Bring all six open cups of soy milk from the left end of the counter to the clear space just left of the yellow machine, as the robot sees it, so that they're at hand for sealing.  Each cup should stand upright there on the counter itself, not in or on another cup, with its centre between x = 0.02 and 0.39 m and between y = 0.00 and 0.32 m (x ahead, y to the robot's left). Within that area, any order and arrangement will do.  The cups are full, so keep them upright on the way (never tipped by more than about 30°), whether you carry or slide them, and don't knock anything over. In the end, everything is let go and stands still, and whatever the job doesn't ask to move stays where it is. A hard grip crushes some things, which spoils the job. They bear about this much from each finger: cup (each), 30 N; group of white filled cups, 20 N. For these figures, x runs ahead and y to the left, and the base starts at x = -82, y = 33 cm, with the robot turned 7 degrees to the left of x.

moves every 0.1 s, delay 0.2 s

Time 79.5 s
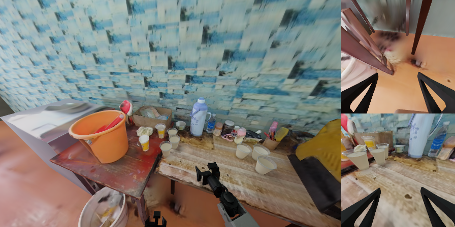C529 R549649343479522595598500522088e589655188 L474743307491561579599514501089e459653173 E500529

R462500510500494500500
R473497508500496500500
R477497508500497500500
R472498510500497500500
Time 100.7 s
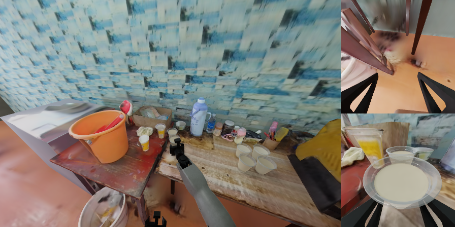C529 R508655394478522595598500522067e564654244 L474743307491561579599514501089e459653173 E500529

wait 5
R501491499500500500495
R503482499500500500507
R511479495
R519477492
R527480491
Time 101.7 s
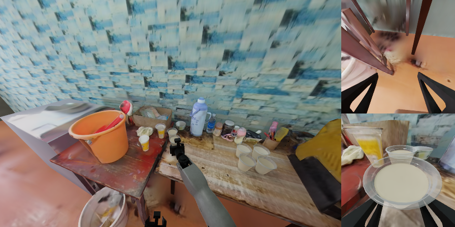C529 R509654393479525594598500522067e565655243 L474743307491561579599514501089e459653173 E500529

R529487489
R529493485
R529494482
R531493481
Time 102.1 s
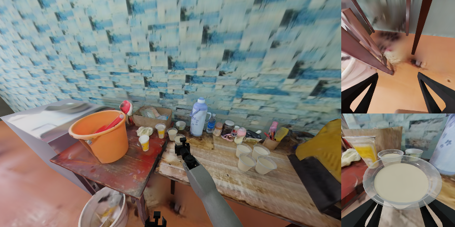C529 R519650389480525595598500521067e571656239 L474743307491561579599514501089e459653173 E500529

R523493487
R521493486
R523492482
R528491478
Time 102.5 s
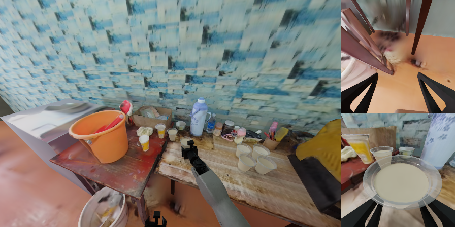C529 R531651383481525595598499520067e580657231 L474743307491561579599514501089e459653173 E500529

R523494485
R522495485
R522492481
R526490477
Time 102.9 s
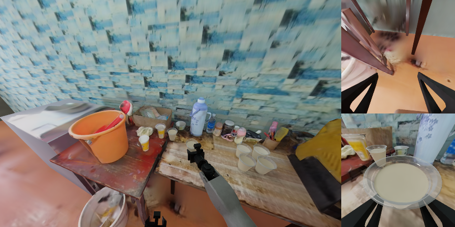C529 R541651376481525595598499520067e587657223 L474743307491561579599514501089e459653173 E500529

R521493484
R521494483
R521491480
R525490475502498501500
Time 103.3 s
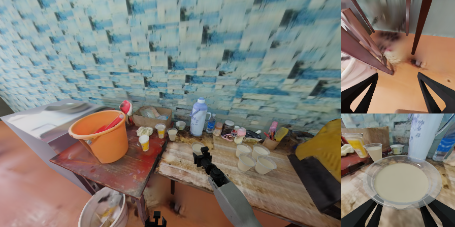C529 R551651369481526595598499520067e594657215 L474743307491561579599514501089e459653173 E500529

R520494483
R519494482
R519491479
R524489475503499501500
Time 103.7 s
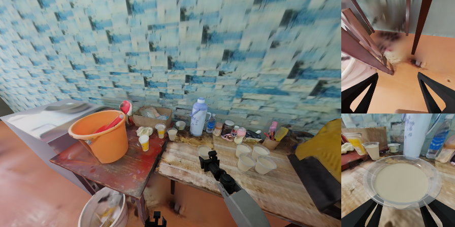C529 R560651361480526595598499521067e600655206 L474743307491561579599514501089e459653173 E500529

R519495482
R517496481
R519491479
R524489475e512489470
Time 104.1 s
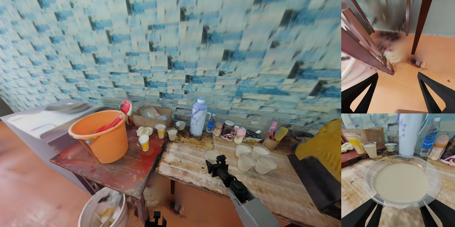C529 R569651353480526595598499520067e606652197 L474743307491561579599514501089e459653173 E500529

R518494482e508491478
R515496481
R517492478
R526489475
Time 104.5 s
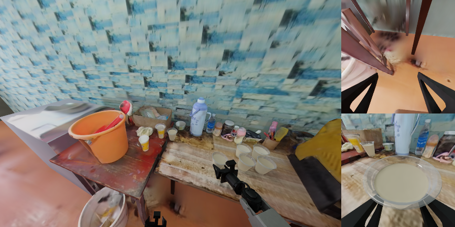C529 R578650345480525595598500520067e610648187 L474743307491561579599514501089e459653173 E500529

R519494482
R514497481501500501500
R518492480502502501500
R526490476502503500500
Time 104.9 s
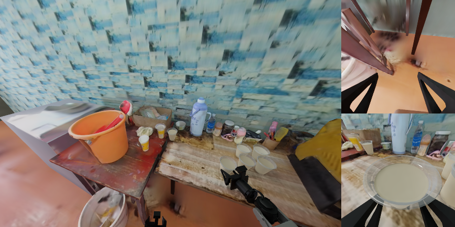C529 R587650337481525595598500520067e614644177 L474743307491561579599514501089e459653173 E500529

R517495482
R515496483501503501500
R521492482502505502500e491493478
R528490479503507501500
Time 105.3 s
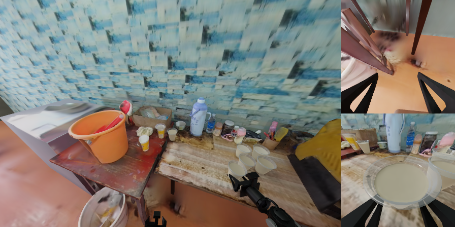C529 R596650329485526595599499516067e615639168 L474743307491561579599514501089e459653173 E500529

R517494485502504501500
R513496487501503501500
R519492488502504501500
R525490487503506501500
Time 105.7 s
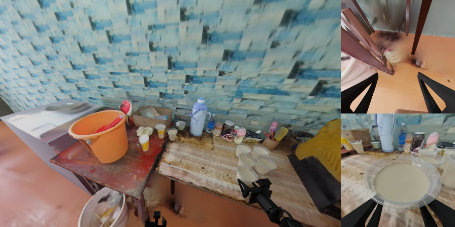C529 R605650322493525596600499508067e612637160 L474743307491561579599514501089e459653173 E500529

R524494487502506501500e484498486
R524495489501506501500e483500490
R525493491502506501500
R525493494502505501500
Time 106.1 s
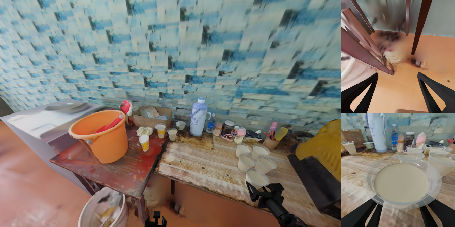C529 R616649317501525597600499499067e609635156 L474743307491561579599514501089e459653173 E500529

R527494496502504500500
R528494500502504500500
R528494502502503501500e493507507
R525496506502502501500e494509511
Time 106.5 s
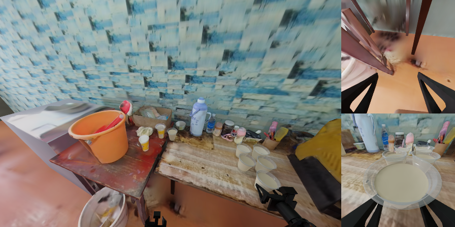C529 R627649314509525596600499491067e606636154 L474743307491561579599514501089e459653173 E500529

R521497508502502500500
R513498508
R509497507
R507497507
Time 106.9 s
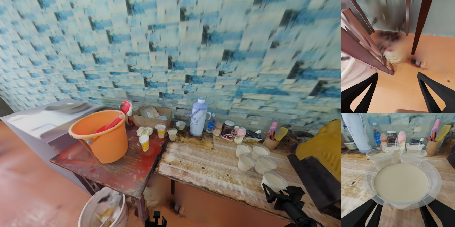C529 R637652315513526596599500487067e605638157 L474743307491561579599514501089e459653173 E500529

R505498507e497504507
R503498506e496504507
R502497505503500500500
R500498503
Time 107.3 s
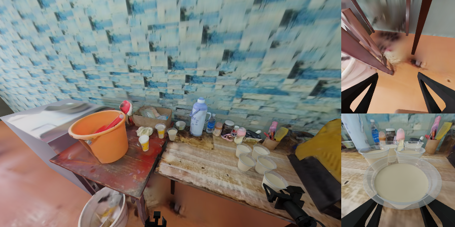C529 R640654317512526596599499487067e606639159 L474743307491561579599514501089e459653173 E500529

R498500502
R497500502
R497499502
R498498502
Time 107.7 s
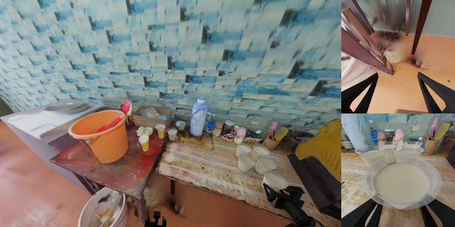C529 R641655317513524596599499486067e605640160 L474743307491561579599514501089e459653173 E500529

R498498501
R498498501
R497498501
R498498501
R498498500
R499498500
R499498500
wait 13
R500499500500500500523
R500499500500500500523
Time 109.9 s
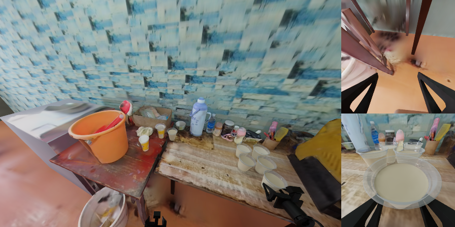C529 R641655318513523596599499487067e605640160 L474743307491561579599514501089e459653173 E500529

R501500500500500501515
R502502499
hold
hold
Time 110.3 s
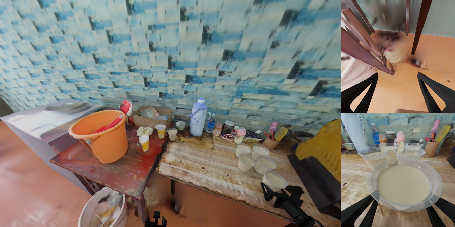C529 R640654318512522597599500488088e605640160 L474743307491561579599514501089e459653173 E500529

hold
R499499489
R497499479
R497500470
R496501467
R491498469e473491475
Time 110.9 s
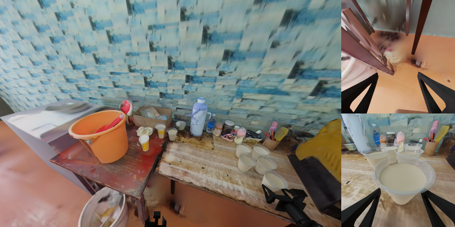C529 R640654313512522597599500488088e603638156 L474743307491561579599514501089e459653173 E500529

R486497471e467494478
R478496480
R473496488
R470494498e474503497
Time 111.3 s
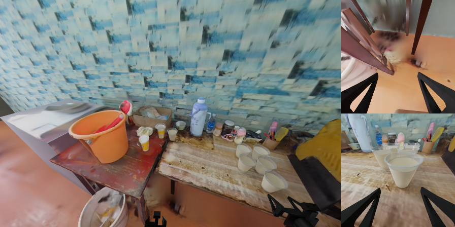C529 R636653302512522597599500487088e594635147 L474743307491561579599514501089e459653173 E500529

R472493504e472508504
R472493510500500501500
R472492514
R475492516500499499500e487510513
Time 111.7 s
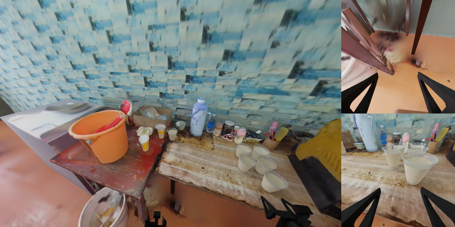C529 R624652302512523597599500488088e584636146 L474743307491561579599514501089e459653173 E500529

R476494517e485511514
R473496520501499501500
R471497522501498500500
R472496523501498499500
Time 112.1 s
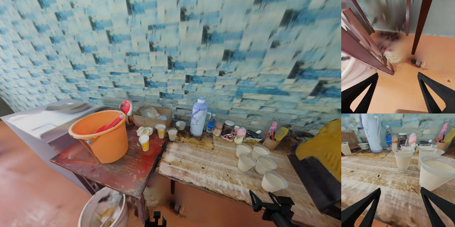C529 R613650308510523597599500490088e580641150 L474743307491561579599514501089e459653173 E500529

R480497517
R481497517500498500500
R478498520
R472498524500498500500e492512523
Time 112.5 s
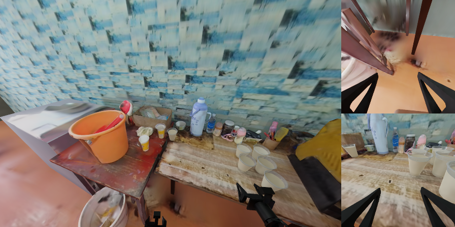C529 R602649316507522597600500493088e578645157 L474743307491561579599514501089e459653173 E500529

R480497520
R483497519501498500500
R478499522
R472500525499497500500
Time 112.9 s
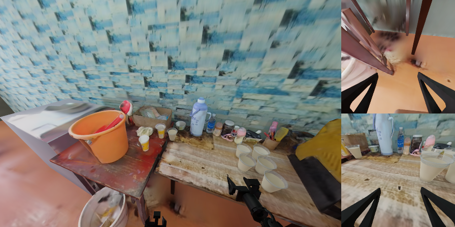C529 R593648324504521598600500495088e576649164 L474743307491561579599514501089e459653173 E500529

R481496520
R483496520501498499500
R479499523
R472501526499497500500
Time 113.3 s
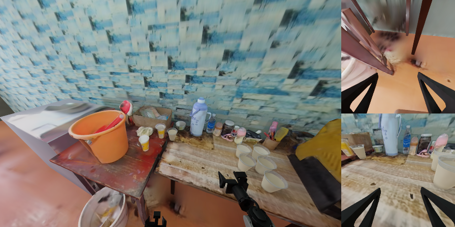C529 R584648332501521598600500499088e574653172 L474743307491561579599514501089e459653173 E500529

R482496520
R484496520501498500500
R479499523500498499500
R472501526499497500500
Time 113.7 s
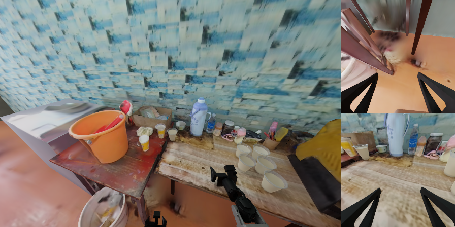C529 R575649340498522598600500502088e573656181 L474743307491561579599514501089e459653173 E500529

R481497521
R484496520501499500500
R479499523500498499500
R473501527500497500500
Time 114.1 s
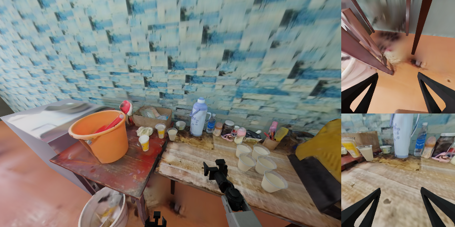C529 R566649349494522597600500506088e571658190 L474743307491561579599514501089e459653173 E500529

R480497521
R483496520501499500500e500501522
R479499523500498499500e501501525
R473500526499496499500
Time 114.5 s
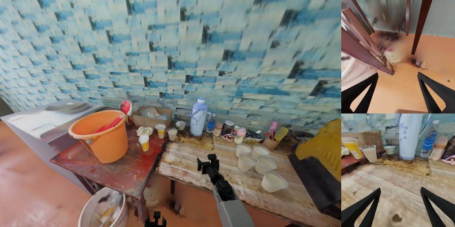C529 R557649358491522597600501509088e568659199 L474743307491561579599514501089e459653173 E500529

R483496522
R483496521501498500500
R477498523
R471500526500498500500
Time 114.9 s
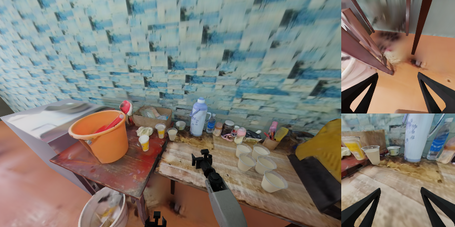C529 R549649366488522597599500512088e567660208 L474743307491561579599514501089e459653173 E500529

R479497520e500498524
R482495521501498500500e503497524
R480497523
R477500527500499499500
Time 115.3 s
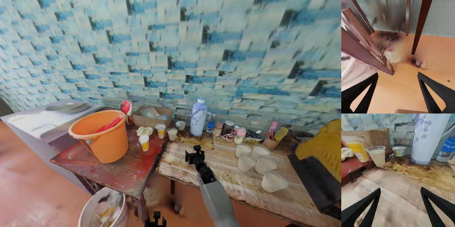C529 R538650375485522596599501515088e564660217 L474743307491561579599514501089e459653173 E500529

R480497520
R476495519500498500500e499495524
R477497522e500494527
R475499526500498499500
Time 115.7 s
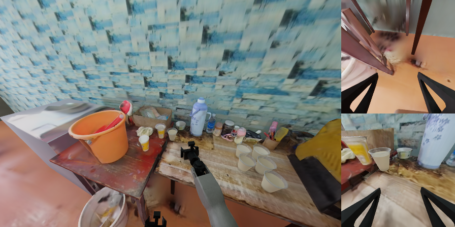C529 R530650383483523596599501517088e562658227 L474743307491561579599514501089e459653173 E500529

R485496521
R484496518
R479498518
R483499512e503494517
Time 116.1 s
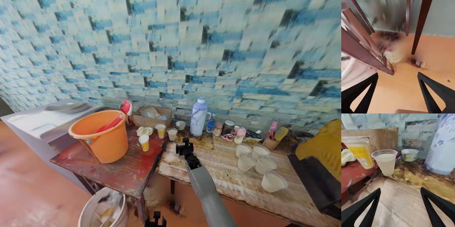C529 R523650392482523596598500519088e561657236 L474743307491561579599514501089e459653173 E500529

R485497511e507494517
R491497513501499499500
R496497515
R495499509
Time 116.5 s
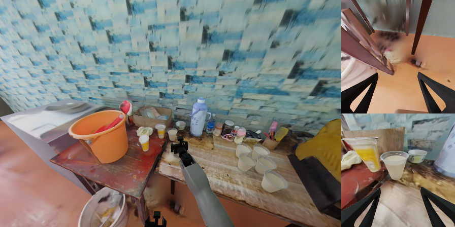C529 R513650396480523595598501520088e559655242 L474743307491561579599514501089e459653173 E500529

R494498506
R491499505e505496510
R491500505e507496510
R494497506
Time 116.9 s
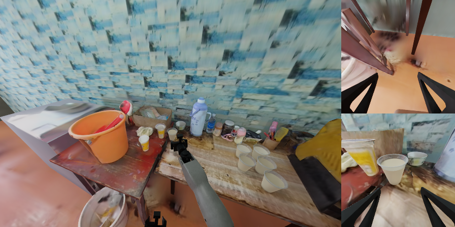C529 R512650400481522596598500519088e558653246 L474743307491561579599514501089e459653173 E500529

R503497508
R500500506
R497501505e506496508
R498500503e507497506
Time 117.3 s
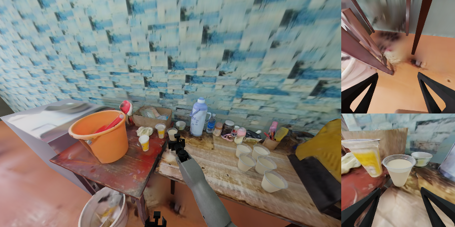C529 R508650401480522595598500521088e559652249 L474743307491561579599514501089e459653173 E500529

R499497502
R505498502
R505500501
R503500500
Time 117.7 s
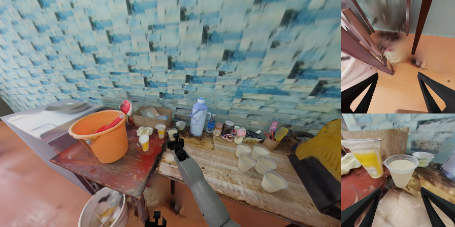C529 R506650402480522595598501520088e560652251 L474743307491561579599514501089e459653173 E500529

hold
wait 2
R498502511
R496505521
R495507525
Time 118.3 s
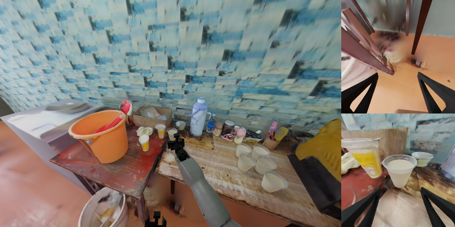C529 R508650403481522596598500520088e560651252 L474743307491561579599514501089e459653173 E500529

R492502522
R491502517e500489519
R493500510e505492514
R495497509500499500495
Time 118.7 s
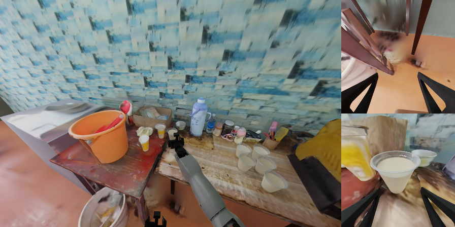C529 R508655411481523596598500519088e559648258 L474743307491561579599514501089e459653173 E500529

R501498510500500500495
R500502509499500500494
R498500508500500500495
R496499507
